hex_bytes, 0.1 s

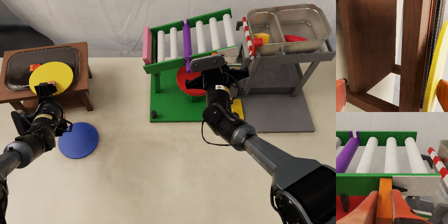R 131 606 519, 7 26 96, 95 -31 1, 15. L -339 714 467, -15 50 85, -8 -87 49, 96. Camera 849, 0 86 51, 100 0 0

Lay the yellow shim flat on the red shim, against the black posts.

800800800800800800FFF8017CD7237C6809804120
